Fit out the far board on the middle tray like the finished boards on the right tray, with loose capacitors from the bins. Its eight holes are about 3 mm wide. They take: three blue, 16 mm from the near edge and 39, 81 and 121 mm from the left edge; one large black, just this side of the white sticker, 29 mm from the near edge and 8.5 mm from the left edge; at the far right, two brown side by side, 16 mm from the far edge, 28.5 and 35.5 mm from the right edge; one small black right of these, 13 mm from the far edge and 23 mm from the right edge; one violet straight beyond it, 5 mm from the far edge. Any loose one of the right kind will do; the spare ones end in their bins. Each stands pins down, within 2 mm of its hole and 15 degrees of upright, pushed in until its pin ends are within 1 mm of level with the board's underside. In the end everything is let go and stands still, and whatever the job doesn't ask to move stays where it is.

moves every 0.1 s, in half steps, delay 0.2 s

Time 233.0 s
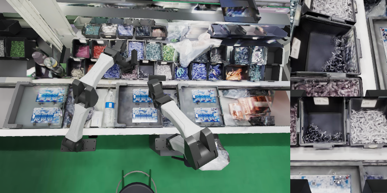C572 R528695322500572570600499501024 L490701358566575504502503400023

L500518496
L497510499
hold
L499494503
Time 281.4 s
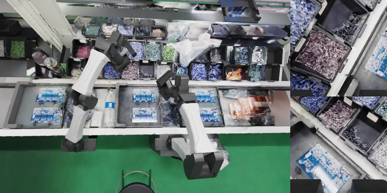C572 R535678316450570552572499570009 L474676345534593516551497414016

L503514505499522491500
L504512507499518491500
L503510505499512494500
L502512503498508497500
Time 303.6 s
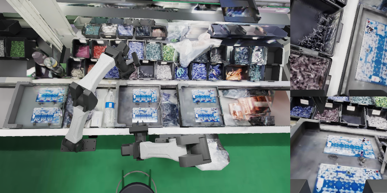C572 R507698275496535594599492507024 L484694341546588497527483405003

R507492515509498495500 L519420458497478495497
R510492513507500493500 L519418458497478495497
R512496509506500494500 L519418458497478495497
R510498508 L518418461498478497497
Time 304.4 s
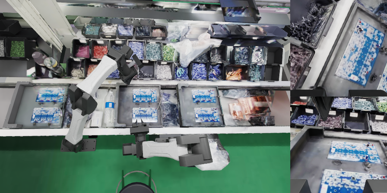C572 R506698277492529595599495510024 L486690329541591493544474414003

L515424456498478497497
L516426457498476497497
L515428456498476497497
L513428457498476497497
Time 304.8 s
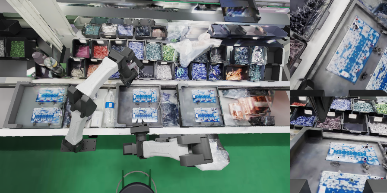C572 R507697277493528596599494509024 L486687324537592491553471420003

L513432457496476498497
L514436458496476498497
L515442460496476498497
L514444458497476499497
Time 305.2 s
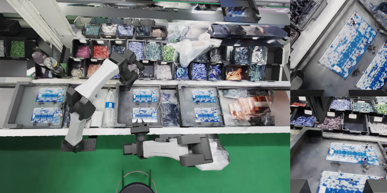C572 R507697277493528596599494509024 L487686318534593489561470427003

L515446460497476499497
L519448462497476499497
L520448464497476499497
L519450467497476499497
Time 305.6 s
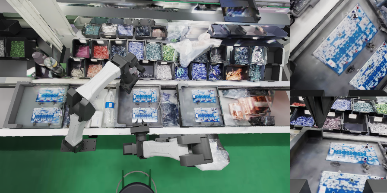C572 R507697277493528596599495509024 L488687312530595487569469435003

L520452468499474498497
L520452468500474500497
L522452467502474499497
L525450473503474498497
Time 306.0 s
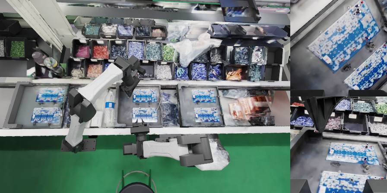C572 R507697277493528596599495509024 L489688308525595484577470443003

L525452473503474498497
L527452476502474496497
L527452476504474495497
L528452478504474495497
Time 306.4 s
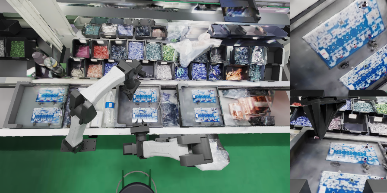C572 R507697277493528596599495509024 L490689303521596482584473452003

L527452476505476497497
L527452476505476497497
L527454476505474497497
L527456476505474497497
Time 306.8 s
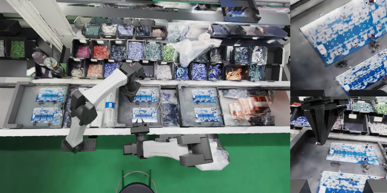C572 R507697277493528596599495509024 L492691300517597481589477461003

L527456479505474497497
L527456479505474497497
L530456479505474497497
L528458478505474497497
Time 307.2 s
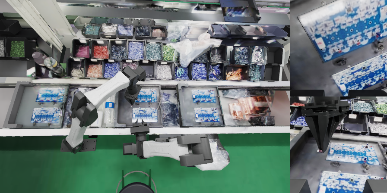C572 R507697277493528596599495509024 L494693295513597480593481470003

L530460479507474496497
L530462479506472499497
L529460482508474497497
L528460485507476496497
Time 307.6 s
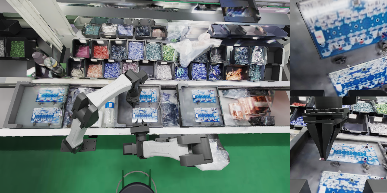C572 R507697277493528596599495509024 L496695292510597480597486479003

L528460488507478493497
L527460490507480493497
L527460490507482493497
L527460490507482493497
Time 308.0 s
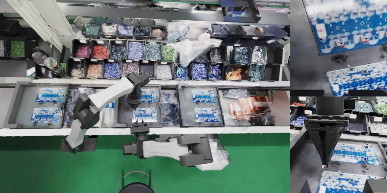C572 R507697277493528596599495509024 L497697289506598480599491488003

L527462490506484491497
L525460494508488490497
L522456498507490489497
L522454501509492488497
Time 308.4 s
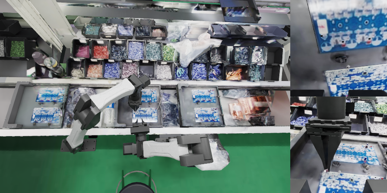C572 R507697277493528596599495509024 L498698288505598480600494493003

L522454501509494488497
L520454502509494488497
L519452500509494488497
L519456500507496489497
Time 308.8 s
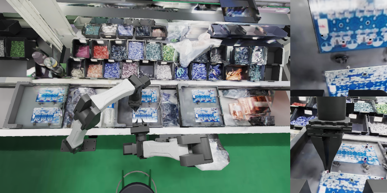C572 R507697277493528596599495509024 L499698288505598481600494495003

L514464500505498490497
L508482502503498493497
L507494503
L504496502
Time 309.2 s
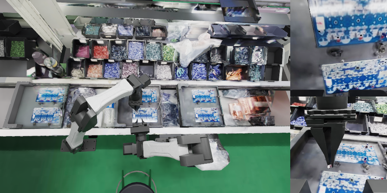C572 R507697277493528596599495509024 L500693287509598484600491497003

L503496501
L503498501
L503498501
L503498501
L503498501
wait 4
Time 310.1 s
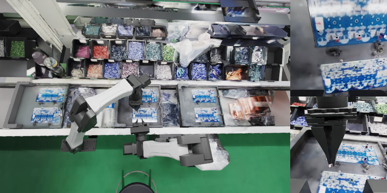C572 R507697277493528596599495509024 L501693287510598485599490497003

L505506497499496503497
L511514491499490506497
L513520487498486508497
L513526483497484511497
L506528487497486511497
L500532488498488513497
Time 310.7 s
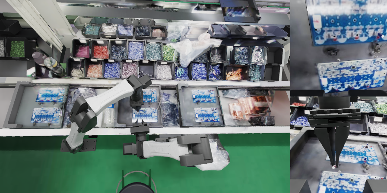C572 R507697277493528596599495509024 L503693286510598485599490501003

L495538489497488514497
L493540488497490514497
L489544486496492517497
L483546484494494518497
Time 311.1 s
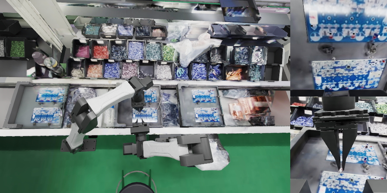C572 R507697277493528596599495509024 L506693286512598486599489507003

L483548484496496517497
L483550487496496517497
L480548487496498517497
L479546489496498517497
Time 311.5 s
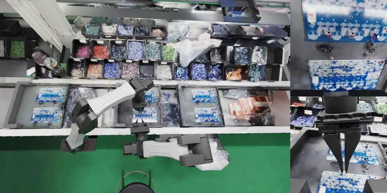C572 R507697277493528596599495509024 L507694285512598486599489509003

L478546490496498517497
L478544490496498517497
L479542489495500515497
L479542489495500515497
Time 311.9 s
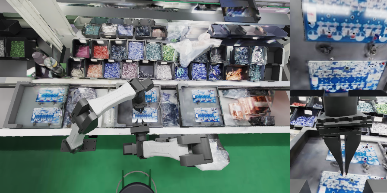C572 R507697277493528596599495509024 L507695285512598486599490510003

L479542489495500515497
L479542489495500515497
L483536492497500514497
L488528496497500511497
L491520496497500507497
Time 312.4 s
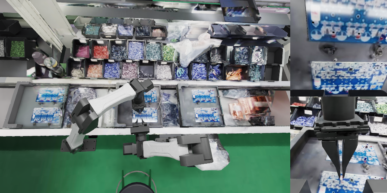C572 R507697277493528596599495509024 L506697284509599486599492510003

L494512499
L497504499
hold
hold
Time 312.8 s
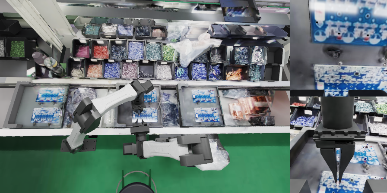C572 R507697277493528596599495509024 L505700283505599485599496510003

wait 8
R501502502
R499502503
R500504512499500498500
R499506517
R503504517497500492500
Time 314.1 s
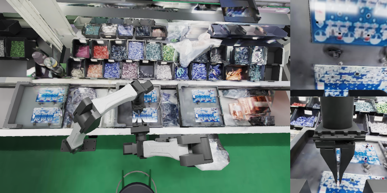C572 R506698278492528596600497509024 L504700283505599484599496510003

R508506514498498485500
R506506513498498489500
R504506514498498489500
R506506510498498489500
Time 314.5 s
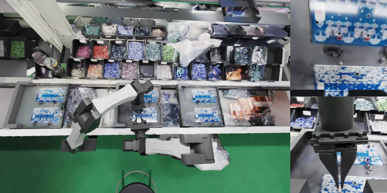C572 R505698281493529596600499508024 L504700283505599484599496510003

R505504509498498489500
R504504507500498493500
R503502505
R504502502501498494500
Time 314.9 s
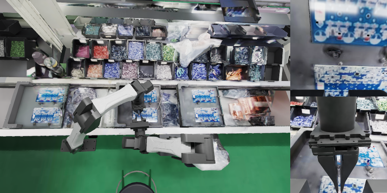C572 R505699282494530595600497508024 L504700283505599484599496510003

hold
hold
hold
R503500501499500498475
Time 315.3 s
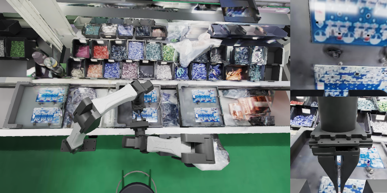C572 R506699283493529595600495508024 L504700283505599485599496510003

R503500501499500498475
R500500500500500500490
hold
hold
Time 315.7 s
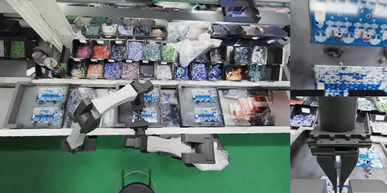C572 R506699283494530595600494508003 L504700283505599485599496510003

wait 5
L502498499500500500521
L502498499500500500521
L500498500500500500517
hold
hold
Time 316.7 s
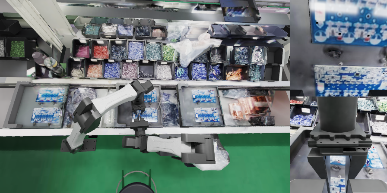C572 R506699283494530595600494508003 L504700283505599485599496510025

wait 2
L501498502
L501496502
L502486503
L501478506
L504464510
L507452515
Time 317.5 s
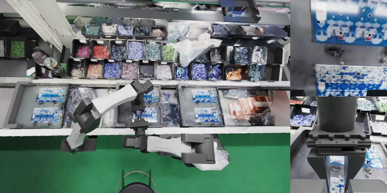C572 R506699283494530595600494508003 L504700283504599484599498510024

L507458515504500495500
L507468515504500495500
L505480511
L505484511
